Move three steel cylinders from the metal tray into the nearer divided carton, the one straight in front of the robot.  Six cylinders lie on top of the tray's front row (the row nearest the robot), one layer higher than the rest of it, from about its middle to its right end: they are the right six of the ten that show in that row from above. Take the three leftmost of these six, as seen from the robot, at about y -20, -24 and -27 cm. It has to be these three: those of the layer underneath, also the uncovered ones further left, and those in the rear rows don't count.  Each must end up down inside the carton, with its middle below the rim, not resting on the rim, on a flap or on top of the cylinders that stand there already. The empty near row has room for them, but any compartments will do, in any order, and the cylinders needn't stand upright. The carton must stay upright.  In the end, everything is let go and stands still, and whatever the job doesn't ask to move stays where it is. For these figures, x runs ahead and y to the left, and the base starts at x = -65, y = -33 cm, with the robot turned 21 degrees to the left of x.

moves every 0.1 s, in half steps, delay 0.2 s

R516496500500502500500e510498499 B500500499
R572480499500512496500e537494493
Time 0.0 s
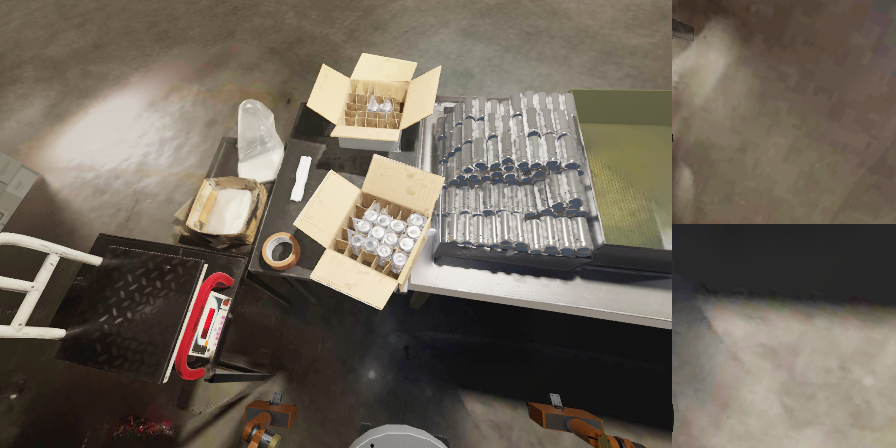C564 R642803216502599517599500488084e637689130 L417805214502599511599499490084e405678141

R632458496499522494500e573486487
R685428498501530494500e608472481
R714394506505534493500e637458480
R726358519507534493500e659438483
R716322534507530495500e674420493
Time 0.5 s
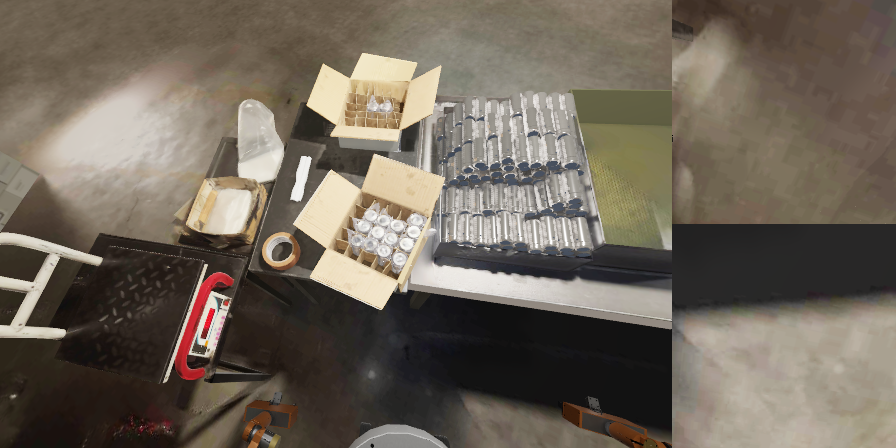C564 R668792215506599516596499471084e653684128 L418805214503599511599499489084e405678142

R686292554510522497500e680398507
R637274568510514499500e678380521
R586268576506506501500e668366538
R532274577502496504500e654360558
R484292566497488504500e634358574
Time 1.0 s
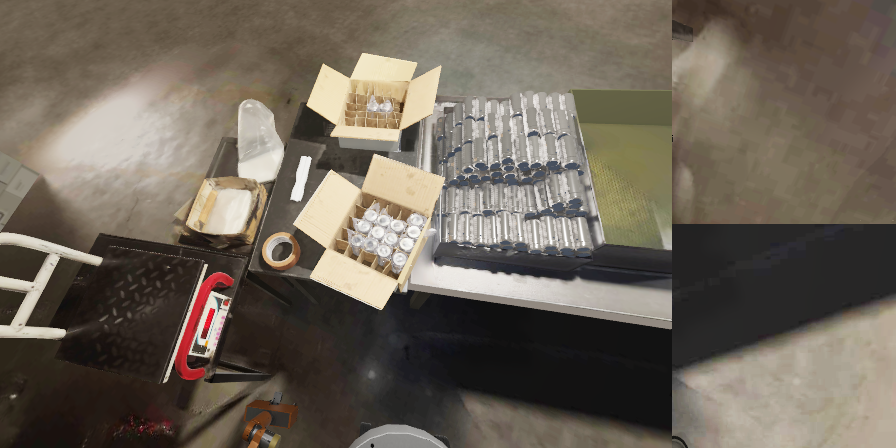C564 R712743226509597520586502450084e695661129 L418805214503599511599499489084e405678142

R448320549490482503500e611362585
R427350531486480504500e588374592
R423380516484478502500e565392589
R434410502486480500500e546414579
R447438496488484497500e530436561
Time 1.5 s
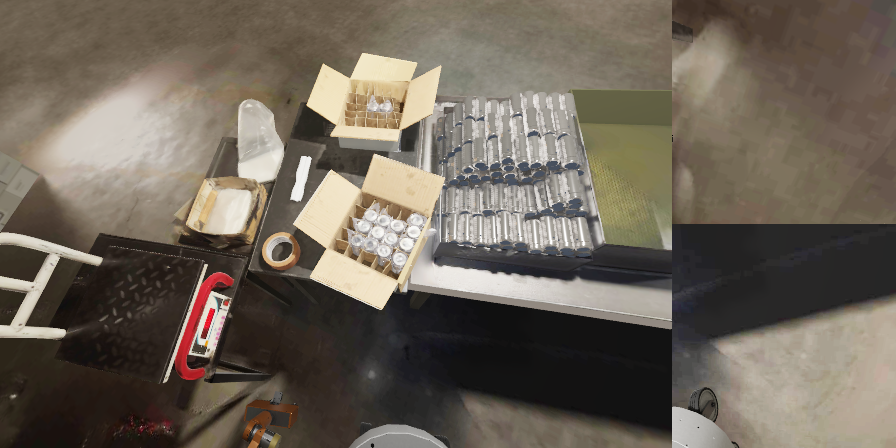C564 R702696238501599513591504460084e725629147 L418805214503599511599499489084e405678142

R469464498494492497500e517462540
R490484503e506484515
R501494506
R501496506
R501498506
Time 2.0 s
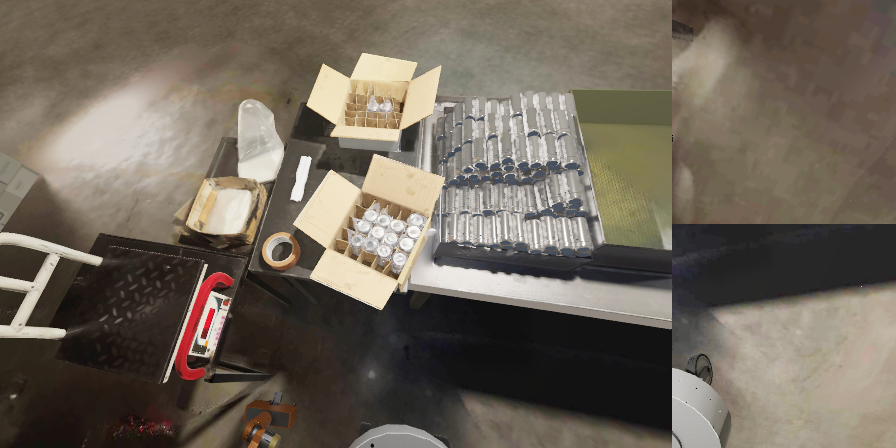C564 R693685237501600505595501468084e731616159 L418805214503599511599499489084e405678142

R503498506
R503496506
R503496506
R501496506
R501496506
R503496506
R503498506
R501498506
R501496506
R503496506
R503496506
R501496506
R501496506
R503496506
R503498506
R503498506
R501496506
R501496506
R503496506
R503496506
R501496506
R501498506
R503496510e503494508
R508492515502500496500e506486519
R515488522499500490500e510474535
R520482534498500484500e515462555
R522476546500498482500e514452569
R521472556501498478500e512442581
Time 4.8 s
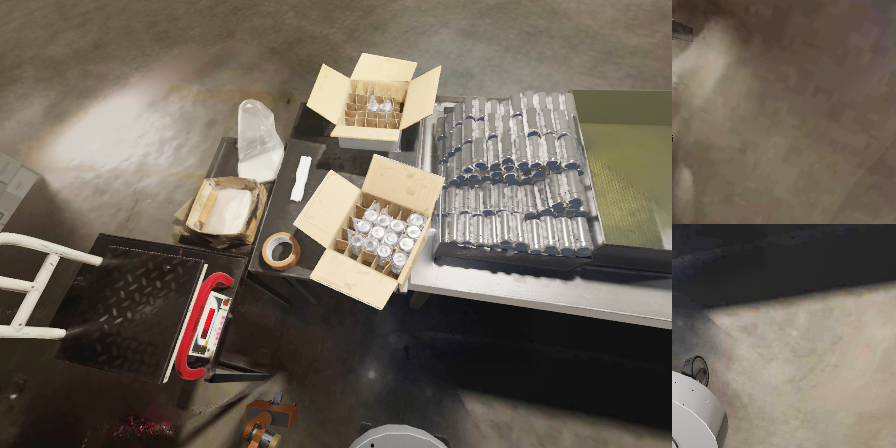C564 R694684239505600504595497468084e733612164 L418805214503599511599499489084e405678142

R520468564501498474500e508432600
R517462576503496471500e500426615
R509460586504496469500e489422626
R498458595506496469500e477422638
R485456603508494469500e460420648
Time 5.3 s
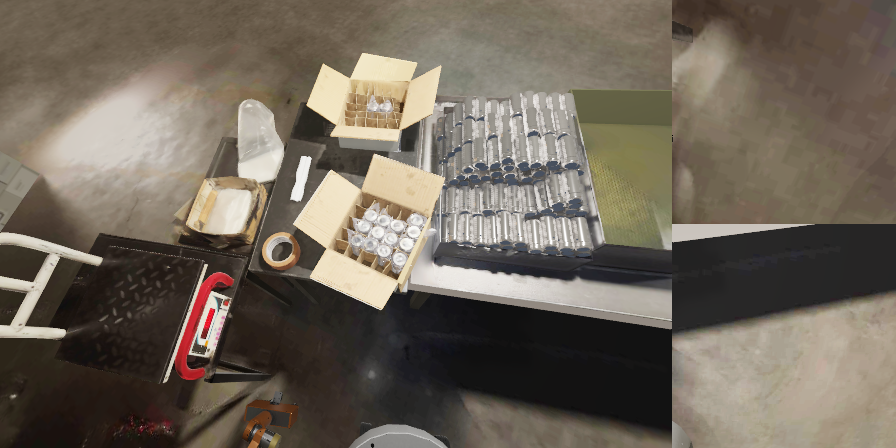C564 R700677253526596503592476468084e734596188 L418805214503599511599499489084e405678142

R468452615514492466500e442422652
R450456617516488468500e425430658
R430460620516486470500e406436655
R412464618521486471500e388444653
R391470614523482475500e371454645
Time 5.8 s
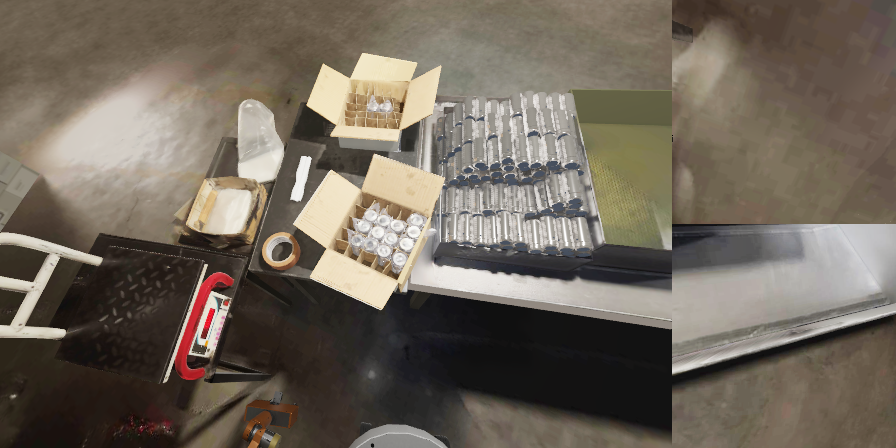C564 R693666280552584514583454469084e720578225 L418805214503599511599499489084e405678142

R372476607524480479500e357464635
R357482596526478481500e346474622
R341490584526476485500e336486609
R331498569525476489500e332496591
R323504554525474493500e330502575
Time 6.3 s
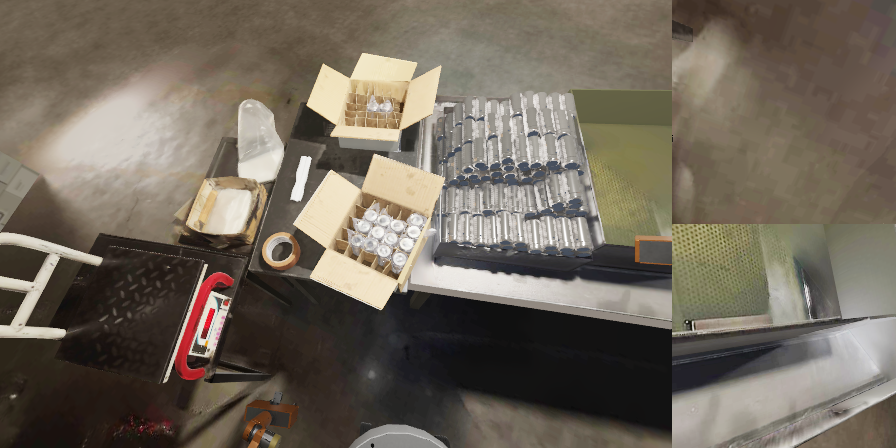C564 R664659307564566538577444469084e686568259 L418805214503599511599499489084e405678142

R319510538524474497500e332508557
R321514522522474501500e338514540
R328516509521474504500e348518527
R336518496519476504500e359520515
R349518486515478506500e372522506
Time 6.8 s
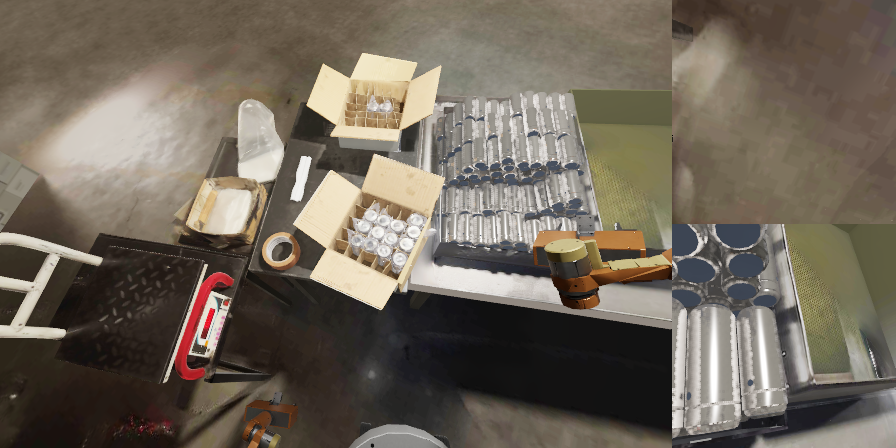C564 R621661318556553564580447473084e645569275 L418805214503599511599499489084e405678142

R365518480513478508500e391518497
R384516478511482509500e406518493
R407512477507486507500e426516491
R431508480505488505500e447512492
R456506487504492503500e467508494
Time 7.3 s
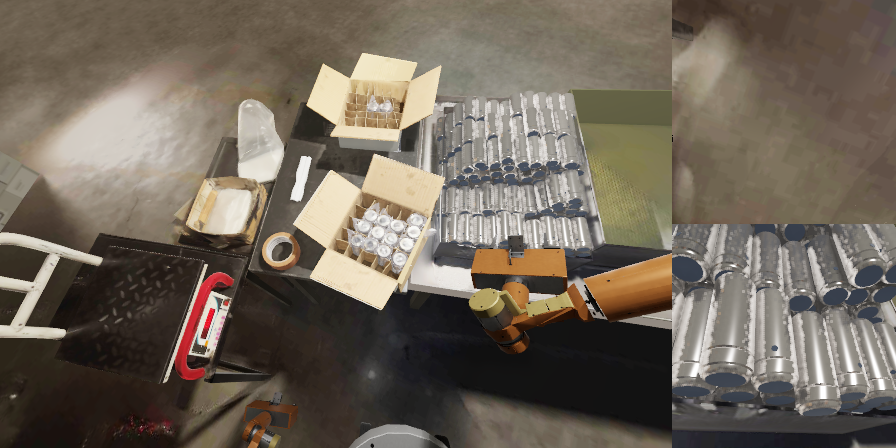C564 R589665315542546578587454480084e617573276 L417805214503599511599499489084e405678141

R477504495e484504498
R488502497
R490500497
R490500497
R490500499
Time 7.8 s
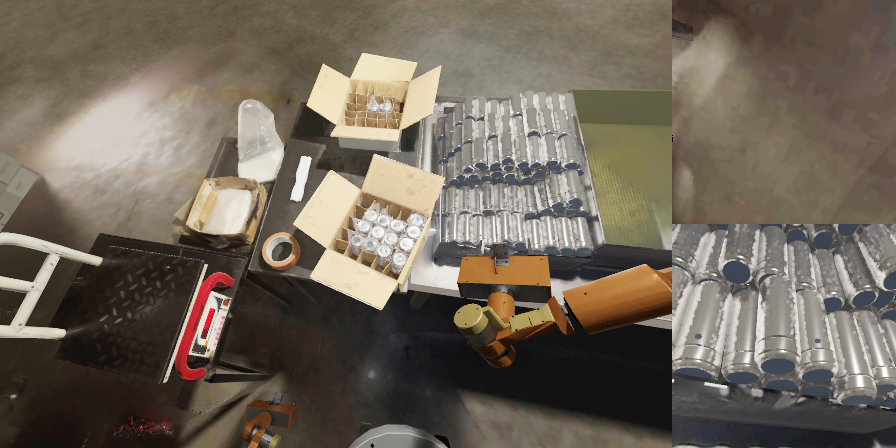C564 R582666313539545581588455483084e610575275 L417805214503599511599499489084e405678141

R494500499
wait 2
R501510506500500500460
R506518513500500500460
R510522515500498500474
R510522515500498500494
R510522515
R508522515e517522508
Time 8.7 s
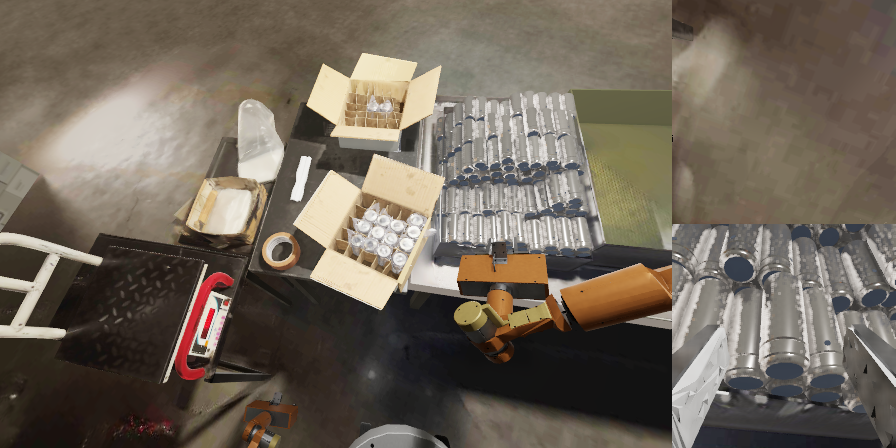C564 R583669315538544581588456483039e611577276 L417805214503599511599499489084e405678141

R508522515e517524508
R507518509
R507516511
R508518515
R508518513
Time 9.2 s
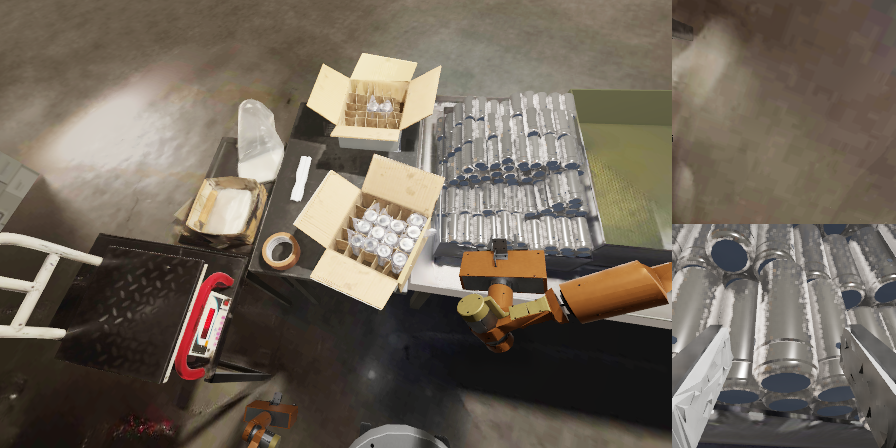C564 R586674319538544581588456483038e614582278 L417805214503599511599499489084e405678141

R509518509
R509520505
R506516499
R504512498
R502510498
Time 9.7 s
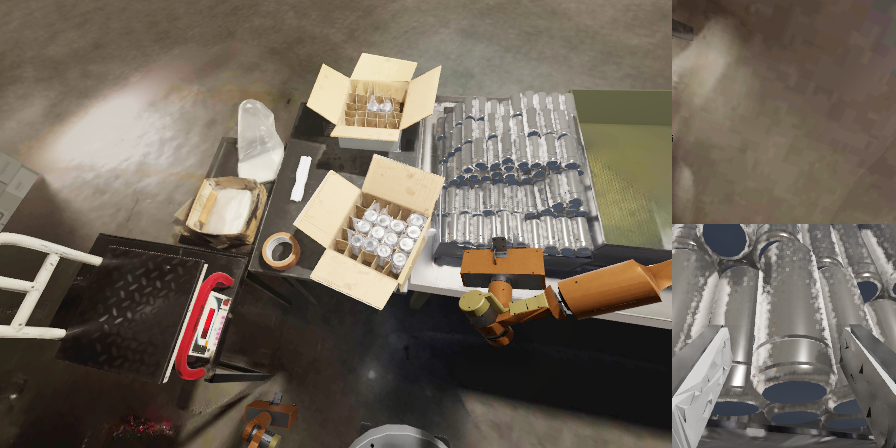C564 R588679321538544581588455483038e615585278 L417805214503599511599499489084e405678141

R502508498
R500506498498500502462
R498504498498500502462
R498504498500500502469
R498506498500500502469
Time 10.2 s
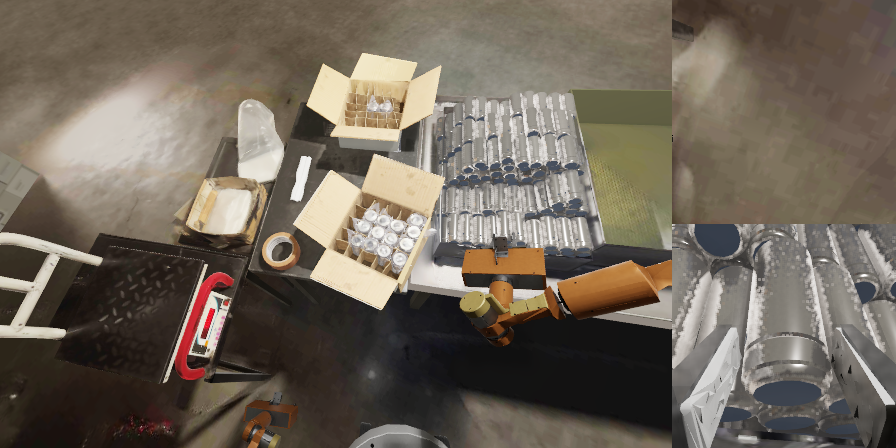C564 R589679322538543582588455482032e615585279 L417805214503599511599499489084e405678141

R498506498498500502469
R490492497
R483478496
R474454489497502504490
R466434484495506509490
R460414469492514517490
R460406452487522526490
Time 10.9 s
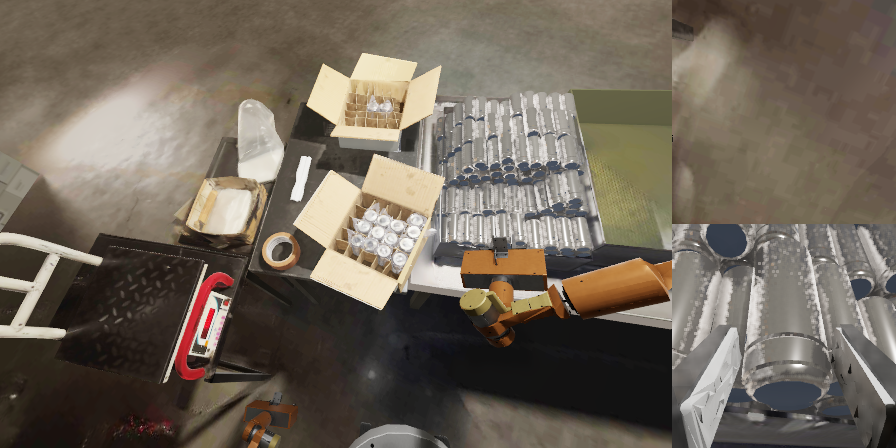C564 R586675319538548579589457483032e616581278 L417805214503599511599499489084e405678141

R461402444485524528490
R463404440487524528490
R464406438485524528490
R464406438485524528490
R464406436485524528490
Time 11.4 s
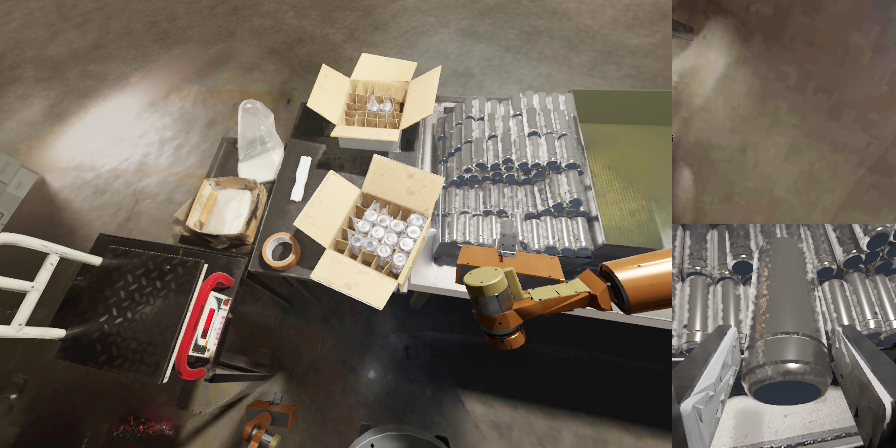C564 R576651305540566564591474469032e619565274 L417805214502599511599499489084e405678141

R462406438485522528490
R478444464492512515490
R493482493
hold
hold
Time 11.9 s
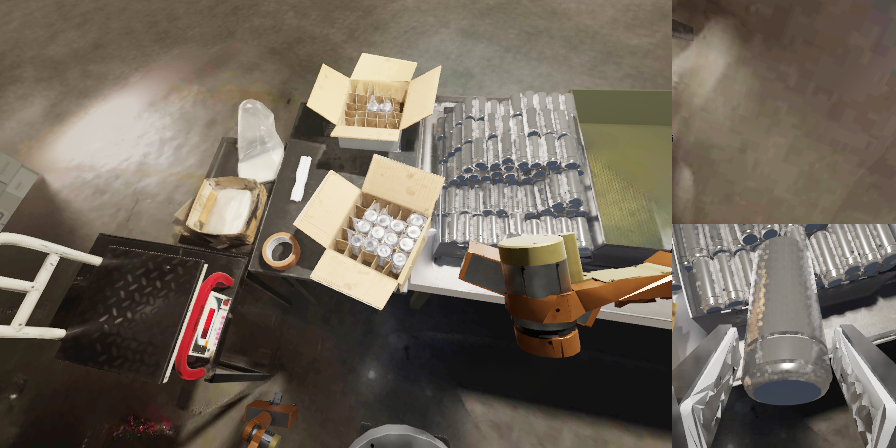C564 R568632292535579550589489456032e623556270 L417805214503599511599499489084e405678141

hold
hold
R482512498497504510490e501512506
R435540494484518536490e502542520
R378566489468536564490e504582534
R336572494452554584490e507614539
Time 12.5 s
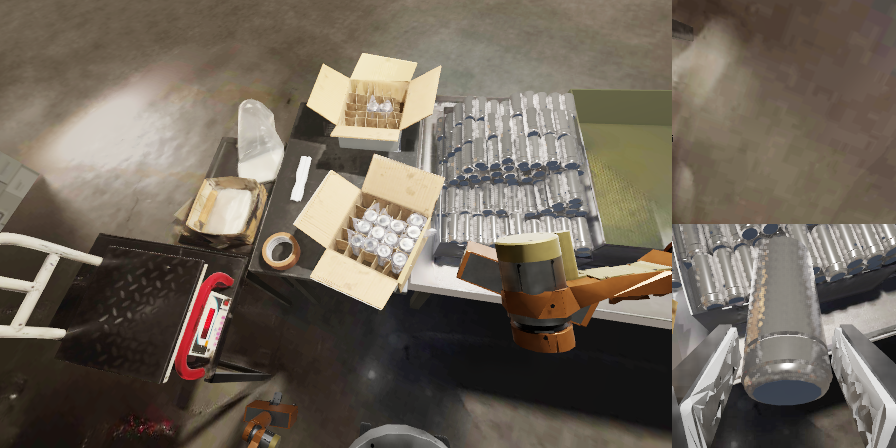C564 R565634292532583546588493452032e623560272 L418805214503599511599499489084e405678142

R320558510443570594490e511632539
R329534535438582590490e514636531
R360516559439580578490e514626518
R406508568449568559490e513602510
R452506550468544534490e510564503
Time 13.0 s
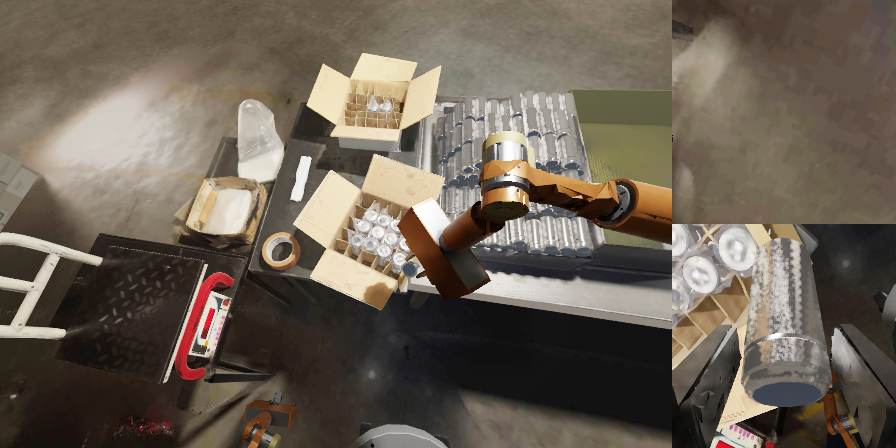C564 R523647296472596502538513408032e625587280 L418805214503599511599499489084e405678142

R482504520488516514490e504528502
R496500502
R498498498
hold
hold
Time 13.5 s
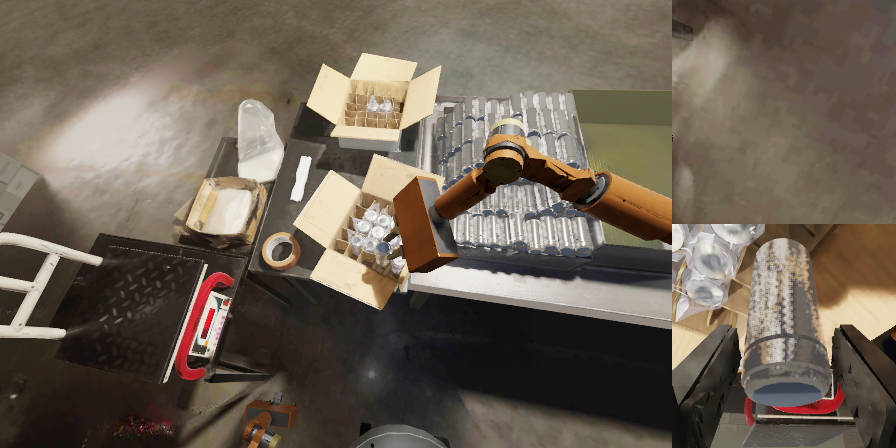C564 R514649305452587495510500401032e627600281 L418805214503599511599499489084e405678142

R496510498
R492522497
R492528497
R494518497
R498516498
R500518500
R500522500
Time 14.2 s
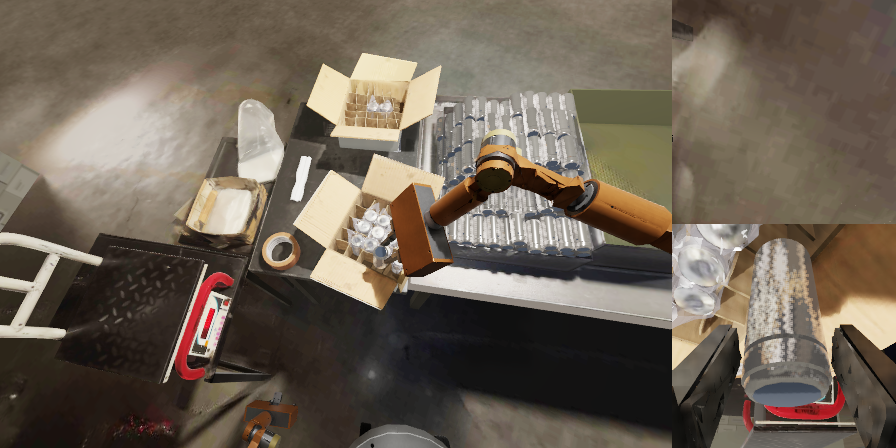C564 R513653304452587495510500401032e627602281 L418805214503599511599499489084e405678142

R500524500
R500526500
R500528500
R500528500
R500528500
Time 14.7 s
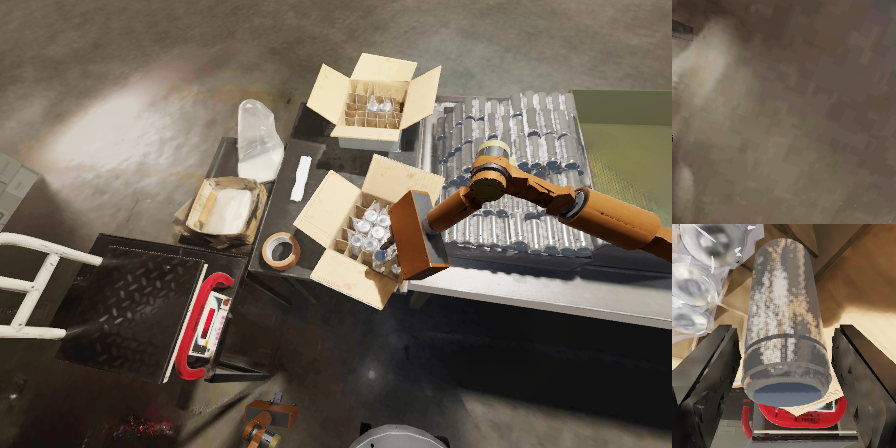C564 R512660304451587495510500401032e627606280 L418805214503599511599499489084e405678142

R500528500
R500528498
R498522500
R498520500
R500524500
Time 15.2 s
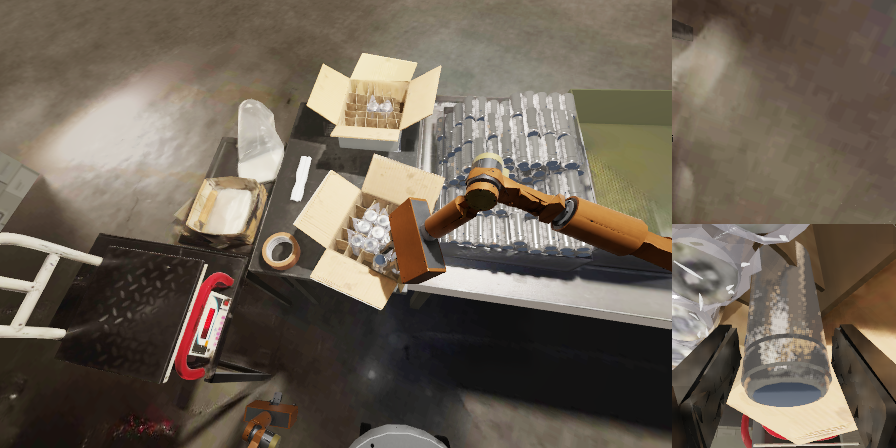C564 R512666304451587495510500401032e627610280 L418805214503599511599499489084e405678142

R500520498
R500514500
R500506500500500500514
R500502500500500500507
hold
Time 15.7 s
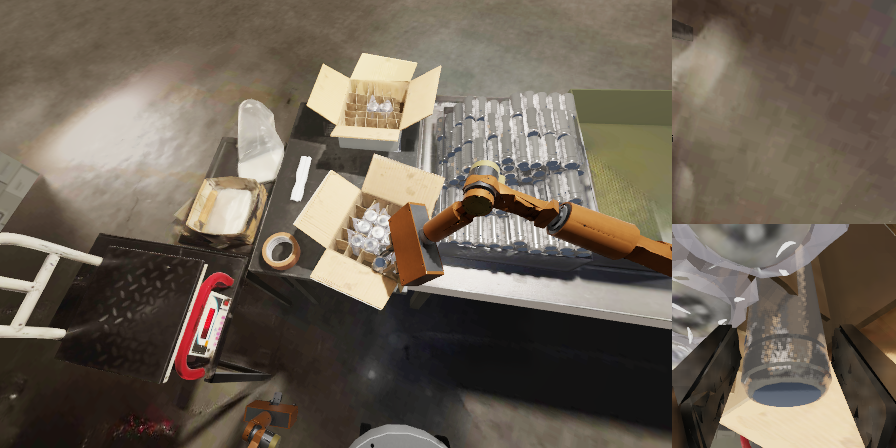C564 R513672304452587495510500401033e627613280 L418805214503599511599499489084e405678142

hold
hold
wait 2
R502476500
R506452501
R535426506507490489500
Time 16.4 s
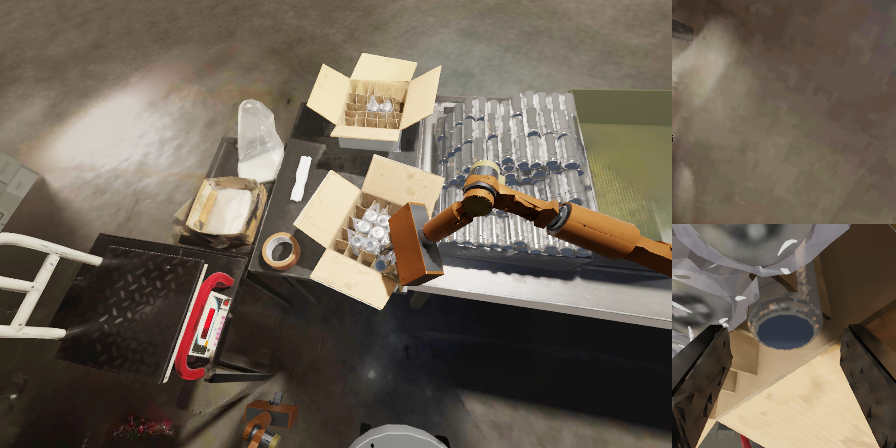C564 R512671304451587495510500401038e627611280 L418805214503599511599499489084e405678142

R565412508513480476500
R582414512517476474500
R590424515517476474500
R556456511510488485500
R514488502
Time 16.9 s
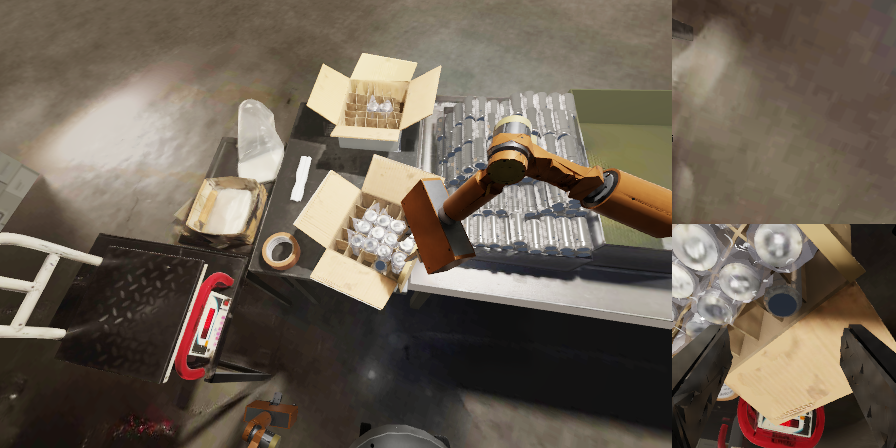C564 R523652305463593496523506403038e629597281 L417805214502599511599499489084e405678142

hold
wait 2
R510514499503496494500e498500500
R534548494513486478500e494498499
R566586492525470459500e492496499
R600610496535456441500e488494499
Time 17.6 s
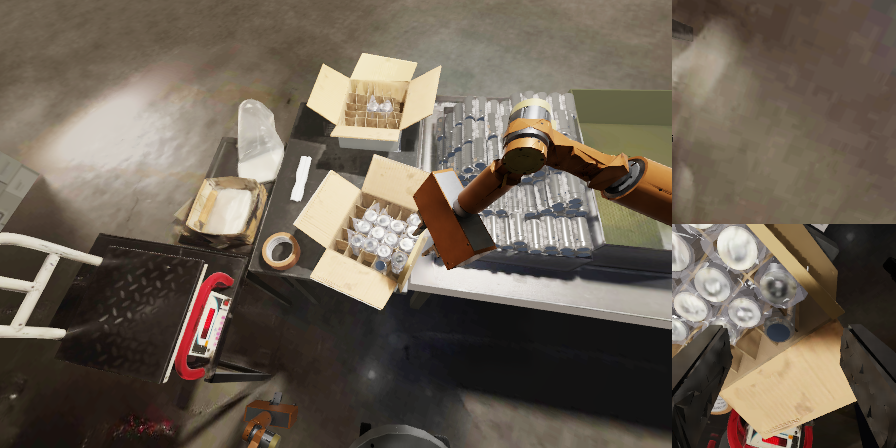C564 R531648306471596499529508405038e631591280 L418805214503599511599499489084e405678142

R629612504542446430500e488490499
R649596514547438422500e488488497
R654568526546434418500e484486498
R645538533542432418500e484484498
R625510535537434421500e484482498
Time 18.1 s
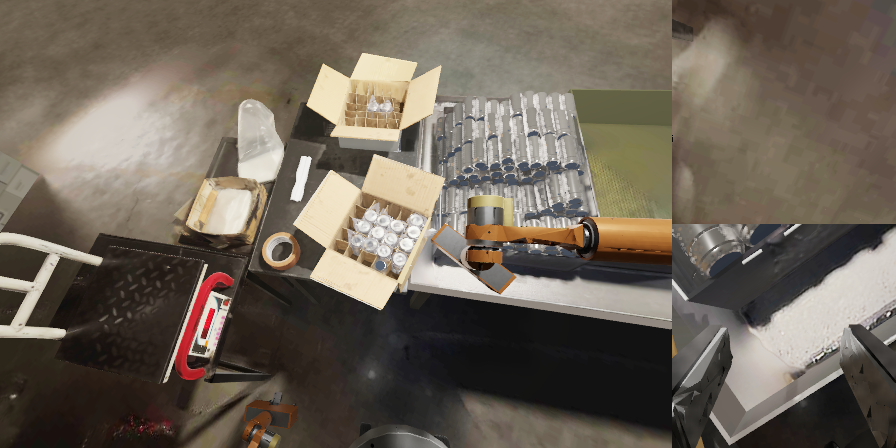C564 R564676307524590535576505435038e628589280 L418805214503599511599499489084e405678142

R601490532532440430500e484482498
R576480525527448442500e486484498
R551480518519462457500e490488497
R527486509511478474500e492494499
R510494503505492489500e496498498
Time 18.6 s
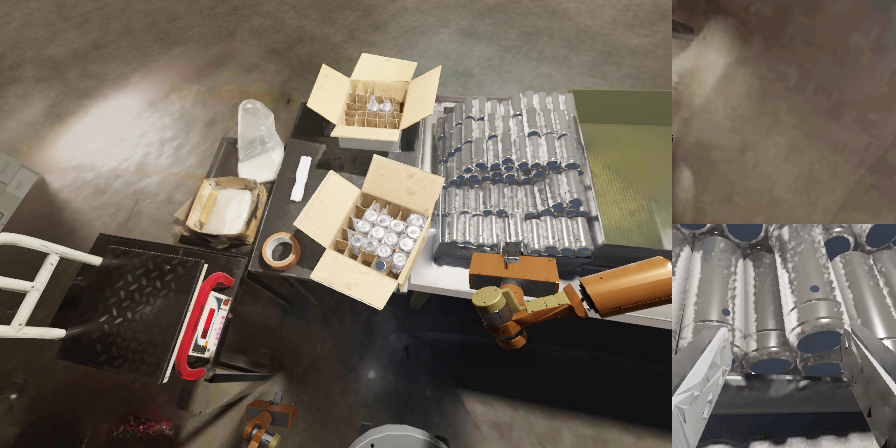C564 R592677315540551576590463478038e624585279 L418805214503599511599499489084e405678142

hold
hold
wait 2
R503504512500498500500
R509508521500496500500
R511510525500496500500
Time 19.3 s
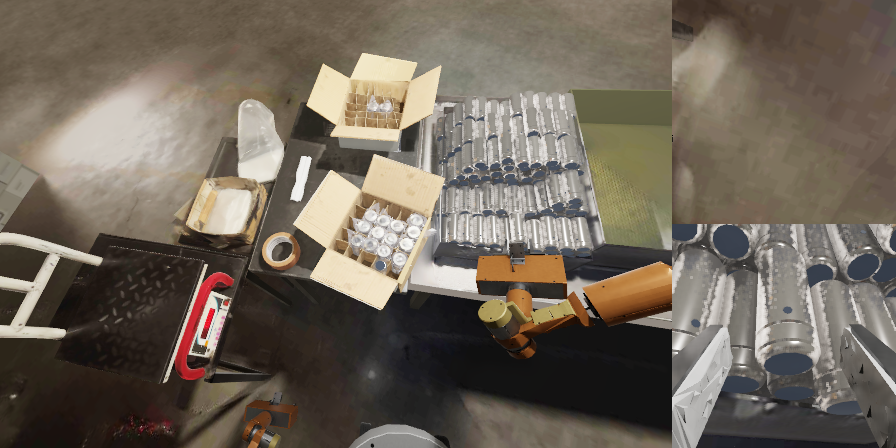C564 R594675316538545581588456483038e623584279 L418805214503599511599499489084e405678142

R508508517
R507512507
R508518503
R508516501
R506512499
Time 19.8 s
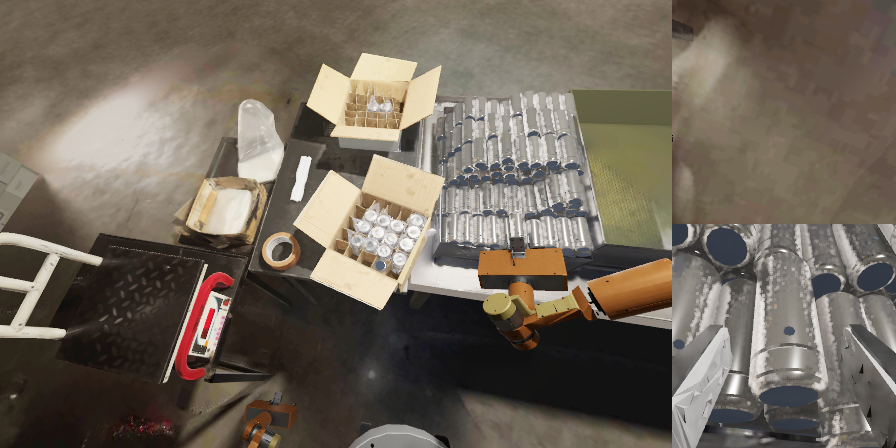C564 R596678320536545582588456485038e625585280 L418805214503599511599499489084e405678142

R504510500
R504508498
R502504498500500500462
R500504500500500502462
R500502500498500502470
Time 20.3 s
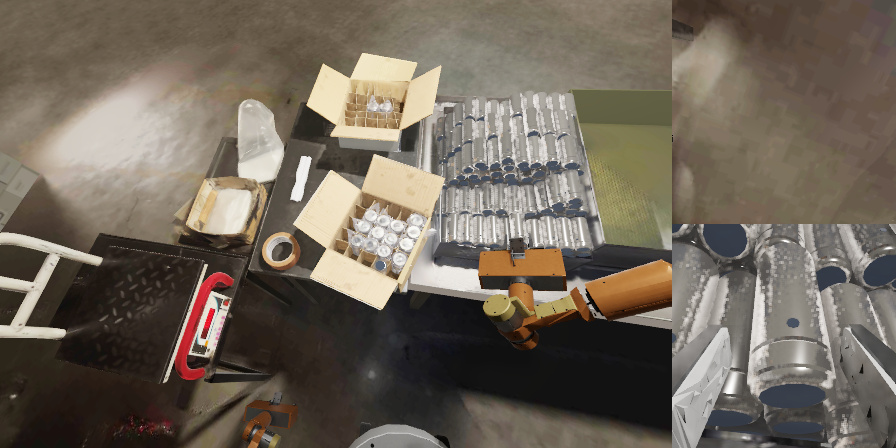C564 R597679321536544583588456485035e626587280 L417805214502599511599499489084e405678142

R500502500498500500470
R500502498500500500470
R494490497
R488476497
R475452493497504504490
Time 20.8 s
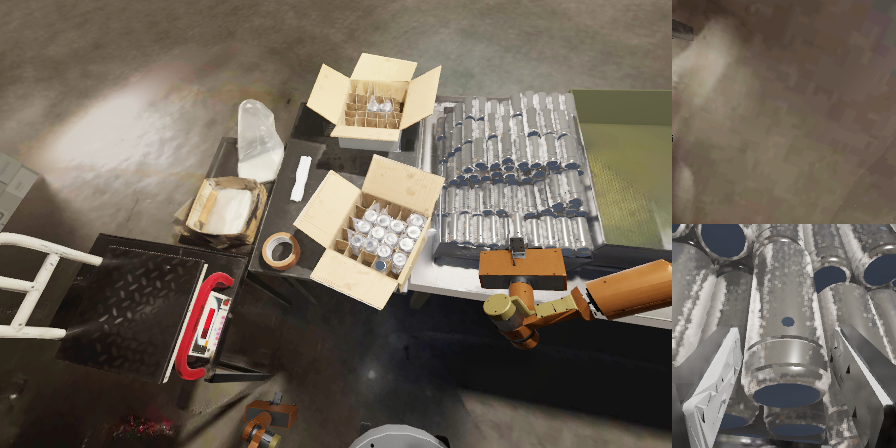C564 R597679321536544582589456485031e626586280 L417805214502599511599499489084e405678141

R464434488495506509490
R451416482492514517490
R444406472487522524490
R440402467485524528490
R439404465485526528490
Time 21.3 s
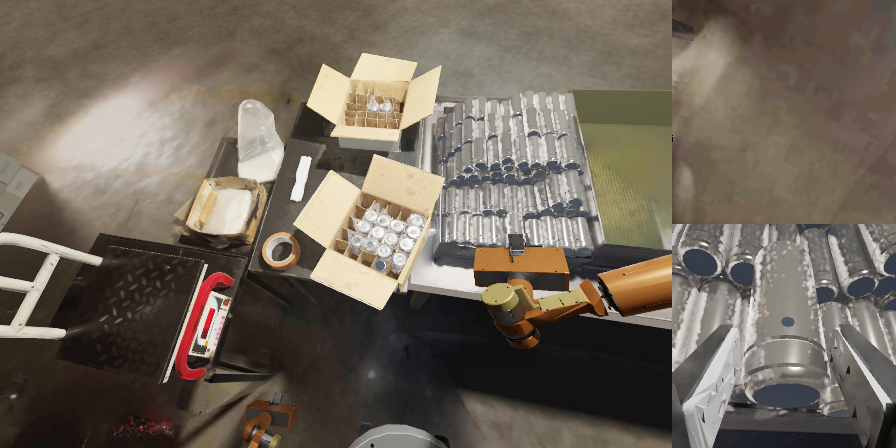C564 R590668317537551577590461482031e626577278 L417805214502599511599499489084e405678141

R437406463485526526490
R437406463485524526490
R439406465485524528490
R437406463485524528490
R463446478492514515490
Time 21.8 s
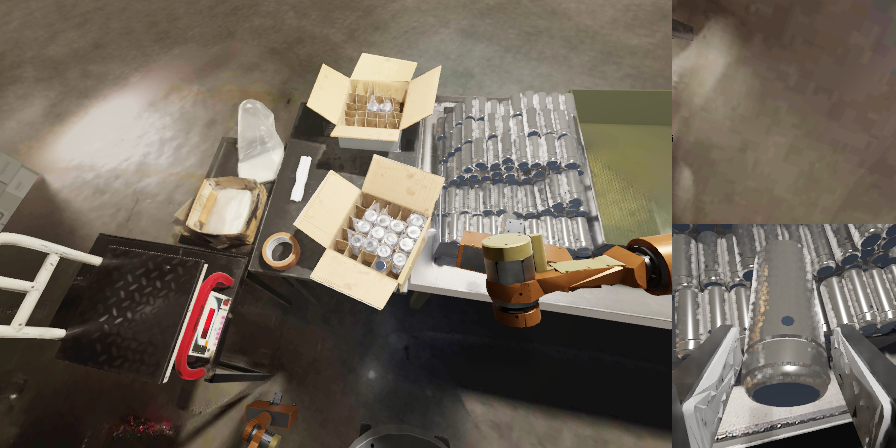C564 R574644307538571559592480465031e625565274 L417805214502599511599499489084e405678141

R489484495
hold
hold
hold
hold
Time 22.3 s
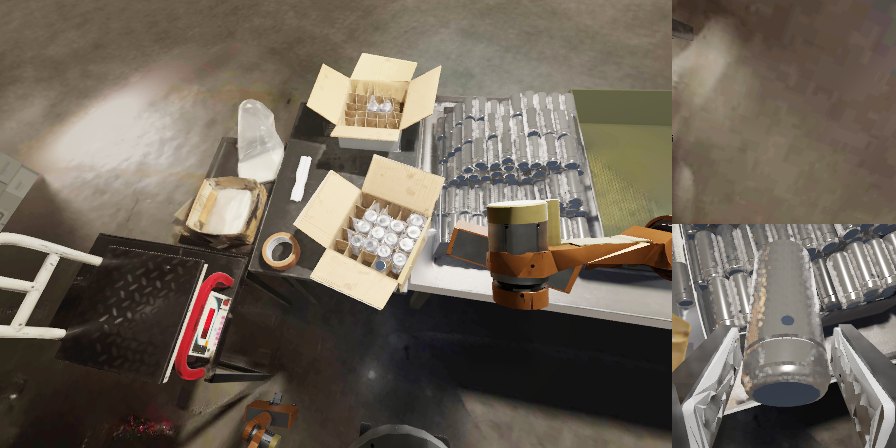C564 R566632302535579551589488457031e622561272 L417805214502599511599499489084e405678141

R486510498497504508490e498508504
R443534495487514530490e495532513
R392560489474530555490e490562521
R349572486463546575490e487588528
R326566491454560586490e485604526
R323550502446570585490e487612522
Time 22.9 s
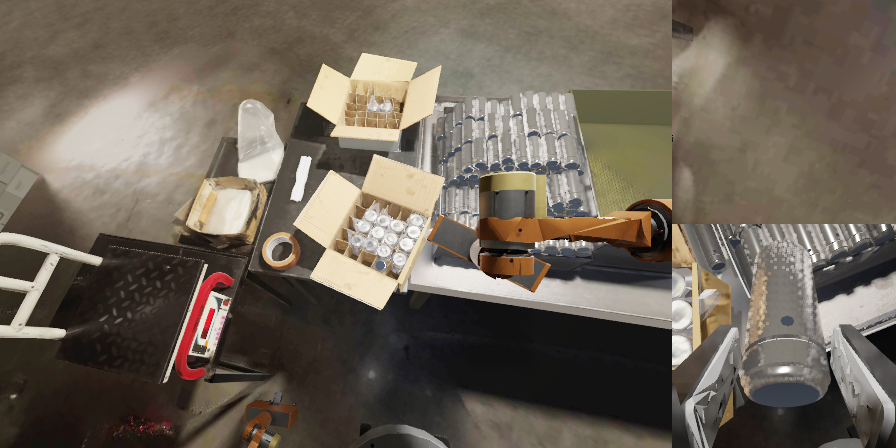C564 R550640301517592536581507442031e621569275 L418805214503599511599499489084e405678142

R339532520441576580490e486612516
R369518536444572567490e491600509
R408508541454558550490e492578503
R449506530471536530490e494548501
R481504510489514511490e498520500
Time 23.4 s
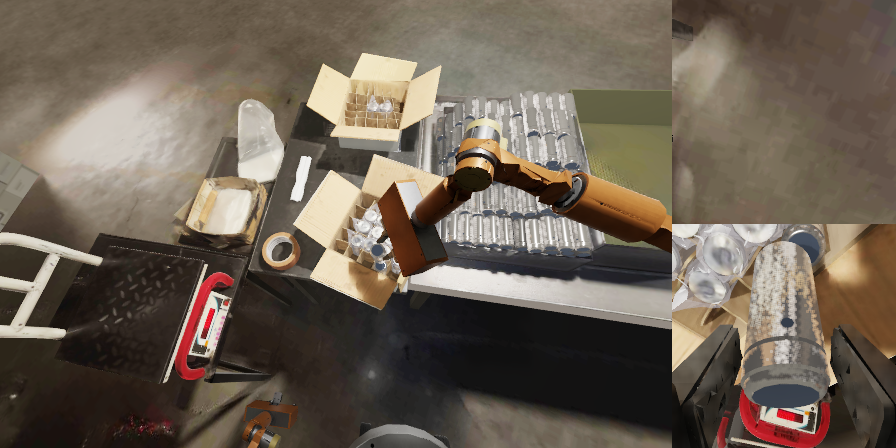C564 R509650306459591499519507402031e618595279 L418805214502599511599499489084e405678142

R496500500
hold
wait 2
R498510500
R498522502
R500526500
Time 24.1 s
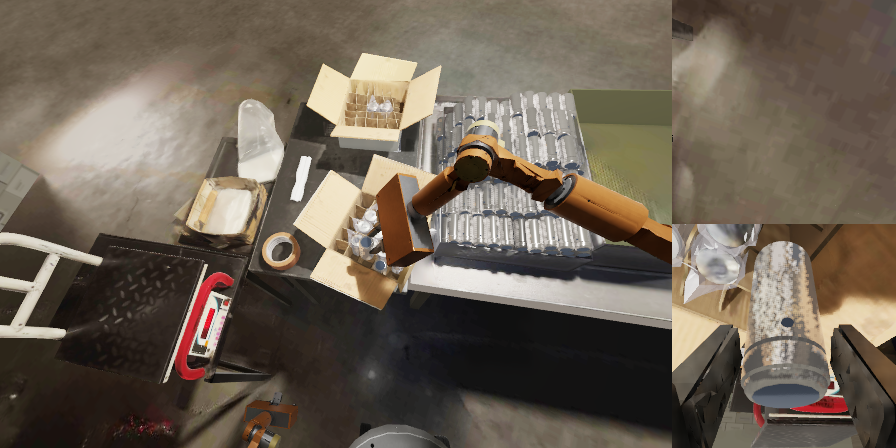C564 R505651309451587496508500400031e618601280 L418805214502599511599499489084e405678142

R500522500
R500522500
R500524500
R500526500
R500528500
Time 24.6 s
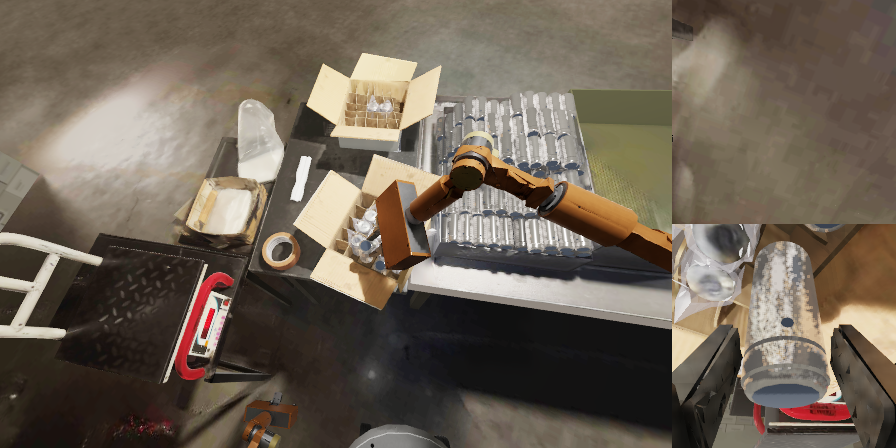C564 R505657309451587496507500400031e618604280 L418805214502599511599499489084e405678142

R500530500
R500530500
R500530498
R500528500
R500520500
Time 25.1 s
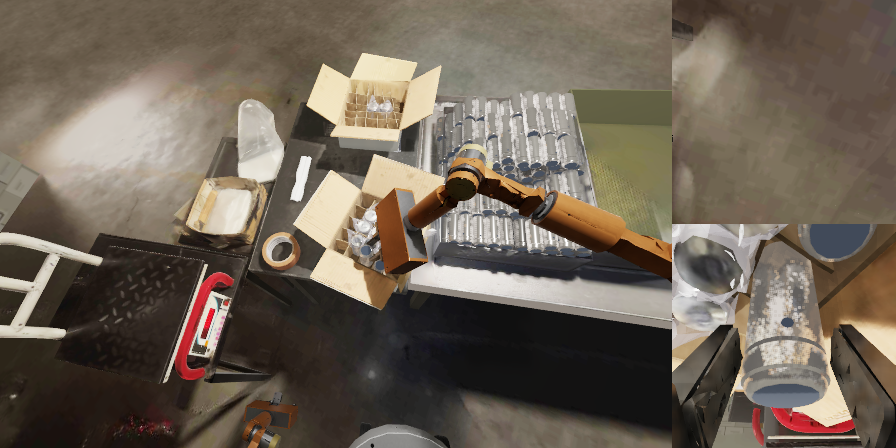C564 R505664309451587496508500400031e618608279 L418805214502599511599499489084e405678142

R502520500
R500524500
R500522498
R500514500
R500508500500498500514
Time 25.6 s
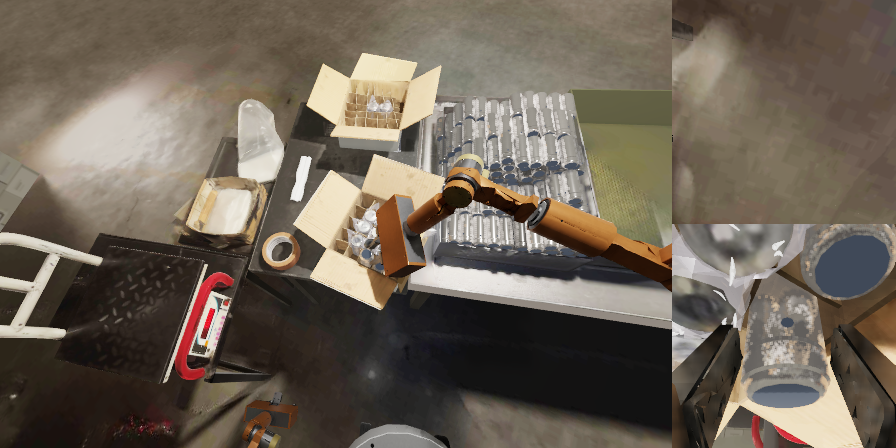C564 R505671309451587496507500400031e618611279 L418805214502599511599499489084e405678142

R500502500500498500508
R500500500498500500505
hold
hold
hold
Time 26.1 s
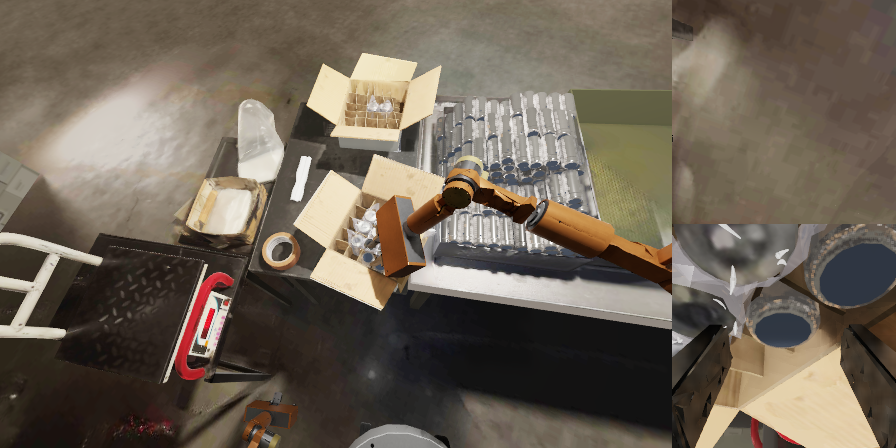C564 R505671309451587496508500400039e618612279 L418805214502599511599499489084e405678142

hold
R504476500
R506450499
R536426502508490487500
R565412502515480476500
R581414504517476474500
R593424503515476474500
